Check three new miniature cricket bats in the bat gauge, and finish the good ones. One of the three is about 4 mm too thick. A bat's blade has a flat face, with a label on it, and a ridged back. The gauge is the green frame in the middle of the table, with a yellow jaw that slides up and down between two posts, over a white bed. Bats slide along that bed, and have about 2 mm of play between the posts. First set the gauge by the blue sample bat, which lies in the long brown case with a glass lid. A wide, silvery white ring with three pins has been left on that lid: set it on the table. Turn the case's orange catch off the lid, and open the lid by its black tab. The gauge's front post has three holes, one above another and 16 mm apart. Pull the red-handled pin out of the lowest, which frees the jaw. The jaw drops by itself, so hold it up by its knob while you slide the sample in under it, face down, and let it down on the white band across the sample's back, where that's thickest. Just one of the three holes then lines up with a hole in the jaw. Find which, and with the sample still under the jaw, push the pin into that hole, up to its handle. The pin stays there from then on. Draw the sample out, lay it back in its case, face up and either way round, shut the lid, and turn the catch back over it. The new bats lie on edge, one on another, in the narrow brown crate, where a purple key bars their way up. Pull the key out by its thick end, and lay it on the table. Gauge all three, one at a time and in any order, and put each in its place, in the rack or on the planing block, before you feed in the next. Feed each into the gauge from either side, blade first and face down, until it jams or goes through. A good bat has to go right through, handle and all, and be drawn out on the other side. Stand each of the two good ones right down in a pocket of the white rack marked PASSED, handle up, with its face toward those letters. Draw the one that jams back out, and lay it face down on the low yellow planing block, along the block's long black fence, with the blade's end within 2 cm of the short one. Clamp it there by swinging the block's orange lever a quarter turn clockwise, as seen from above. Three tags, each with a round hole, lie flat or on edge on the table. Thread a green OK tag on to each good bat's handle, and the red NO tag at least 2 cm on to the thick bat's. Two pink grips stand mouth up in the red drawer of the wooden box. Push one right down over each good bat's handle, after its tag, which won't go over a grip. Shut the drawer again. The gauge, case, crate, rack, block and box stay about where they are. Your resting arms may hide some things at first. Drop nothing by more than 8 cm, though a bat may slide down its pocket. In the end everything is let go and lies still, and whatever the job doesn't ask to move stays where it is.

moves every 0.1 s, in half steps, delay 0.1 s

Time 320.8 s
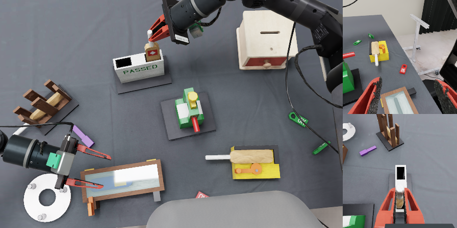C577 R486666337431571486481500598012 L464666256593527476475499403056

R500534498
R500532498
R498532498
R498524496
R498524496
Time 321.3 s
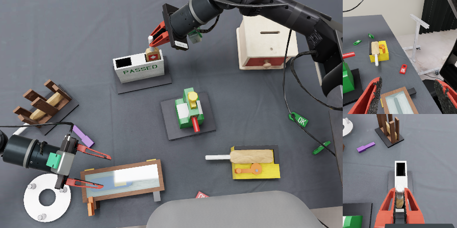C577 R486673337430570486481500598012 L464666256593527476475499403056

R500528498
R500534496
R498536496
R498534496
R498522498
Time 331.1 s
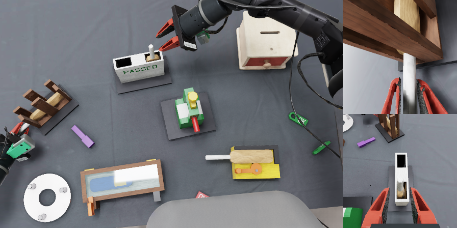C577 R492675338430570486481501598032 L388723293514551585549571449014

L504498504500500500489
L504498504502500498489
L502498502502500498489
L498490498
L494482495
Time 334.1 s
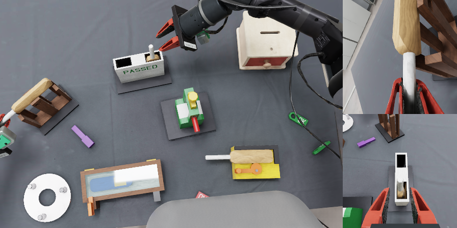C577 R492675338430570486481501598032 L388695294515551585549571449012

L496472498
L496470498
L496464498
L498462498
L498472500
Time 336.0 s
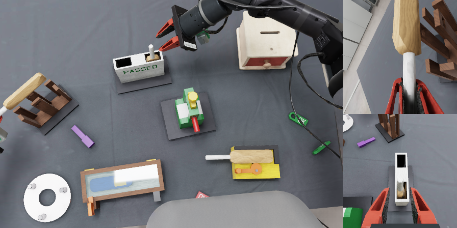C577 R492675338430570486481501598032 L389686294516550585550570449012

L547482512504512476490
L557480511501516472490
L565482510497518468490
L568484506493518465490
L566490498489520469490
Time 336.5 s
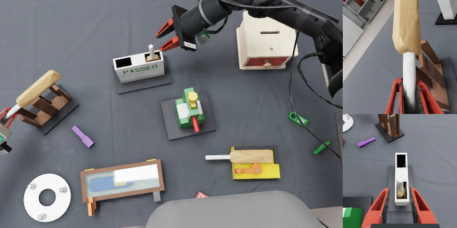C577 R492675338430570486481501598032 L402681295538543582560556443012

L561496494486522475490
L551498491486520481490
L541500490486514483490
L531502491487512489490
L516504495491506493490
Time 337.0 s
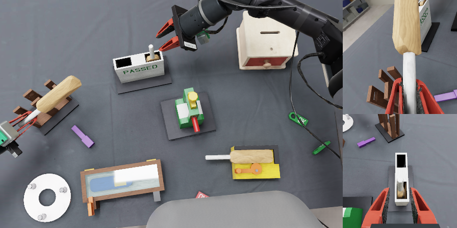C577 R492675338430570486481501598032 L416680291559543569559534427012

L506502503
L502502504
L500502504
L500502504
L500502504
hold
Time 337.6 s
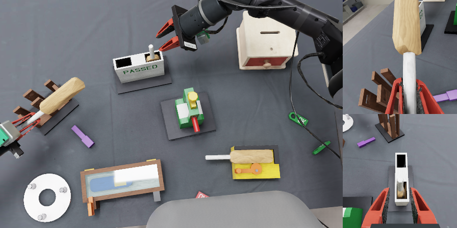C577 R492675338430570486481501598032 L417680291561544566559531425012

hold
hold
L504502502498502500490
L520510506493508493490
L541520510485514485490
L565530514474520478490
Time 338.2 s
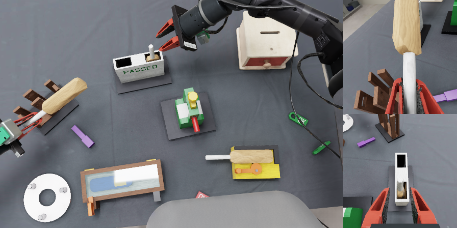C577 R492675338430570486481501598032 L419682291564545563557527423012

L583538514464526477490
L597544515460530476490
L605544512454534478490
L610546504448536481490
L610542500445536487490
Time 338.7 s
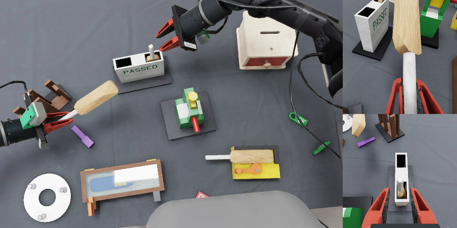C577 R492675338430570486481501598032 L437692292583547530541484410012

L607538494444534493490
L599532491446534499490
L587526488449532503490
L575520489457528506490
L563516490465522507490
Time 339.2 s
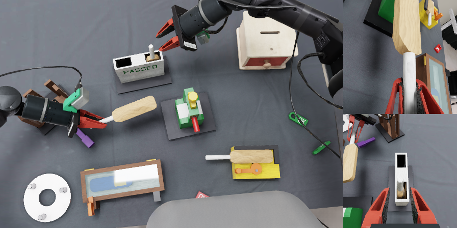C577 R492675338430570486481501598032 L456700289585549484520440422012

L547510492473516508490
L531504495484512505490
L514500497494506501490
L506500501
hold
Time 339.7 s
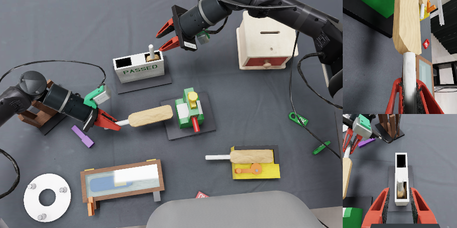C577 R492675338430570486481501598032 L464702288581549467515428432012

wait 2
R509508495498498502500
R530532479495494510500
R562560458492492521500
R598590439487494531500
R626604421485498535500
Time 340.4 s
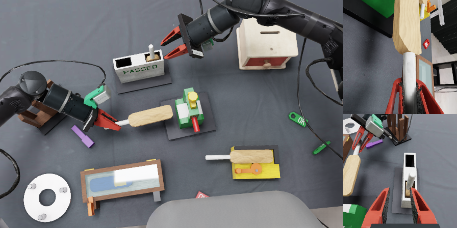C577 R497680332424562480474499597032 L464702288581549467516428432012

R637596410487504533500
R636582402487508529500
R623564407490512525500
R599546425492512517500
R565530452493510507500
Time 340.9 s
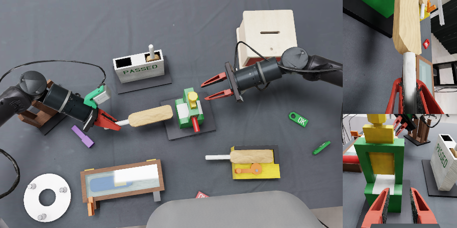C577 R525698310410537477475499597032 L464702288581549467516428432012

R532516481496506502500
R507502495
hold
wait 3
L508500501
L518500504500502500490
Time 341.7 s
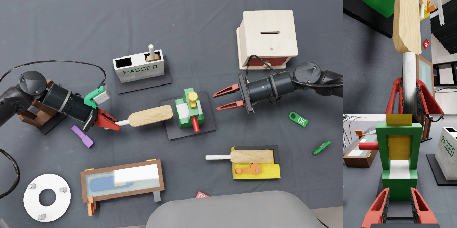C577 R531701306409535480479502598032 L464702288581549467516428432012

L524500504
L530500505500504502490
L528500505
L528498507502504500490
L526502506
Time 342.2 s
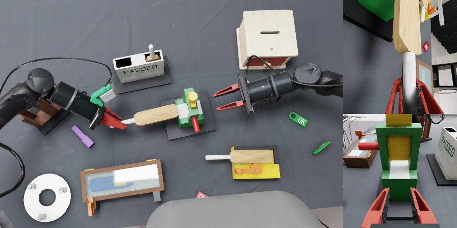C577 R531701306409535480479501598032 L469702289580549465516428433012

L524506504
L524508504
L522510502
L522510502498500502490
L522510502
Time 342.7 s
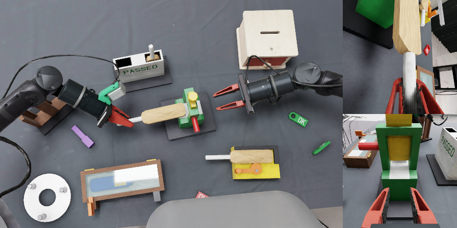C577 R531701306409535480479501598032 L473703290580550465515428432012

L522510502
L522508502
L518506500
L516506499
L516506501
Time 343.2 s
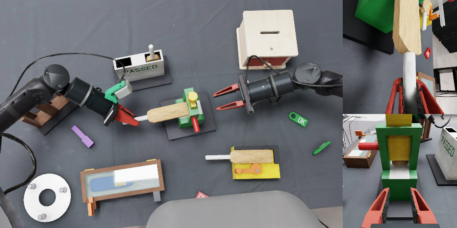C577 R531701306409535480479501598032 L477703291579550465515428432012

L518506502
L516506501
L514506501
L512506501
L512506501
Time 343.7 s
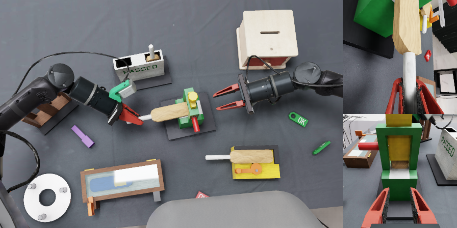C577 R531701306409535480479501598032 L480703291579550465515428432012

L512506501
L512506499
L510504501
L510504501
L510504499
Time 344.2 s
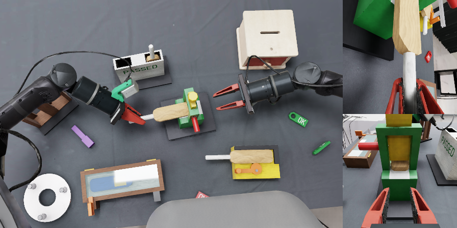C577 R531701306409535480479501598032 L481704292579550465515428432012

L510504499
L510504501
L512504501
L512504501
L512504501
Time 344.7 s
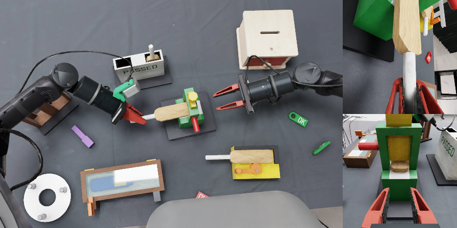C577 R531701306409535480479501598032 L482704292579550465515428432012

L512504501
L512502501
L512502499
L510502499
L508504501
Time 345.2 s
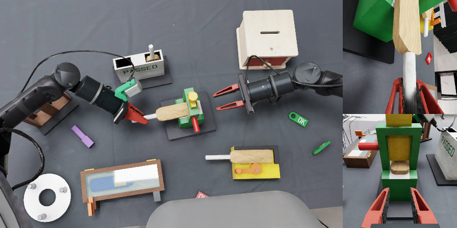C577 R531701306409535480479501598032 L483704292579550464516428433012

L506504501
L508502499
L506502499
L504502500
hold
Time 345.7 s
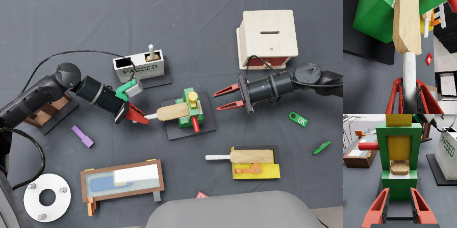C577 R531701306409535480479501598032 L483704292579550465515428433012

hold
hold
hold
R494502497500500500512 L510500503
R488504497500500500512 L520500504
R484506497500500500519 L526500504
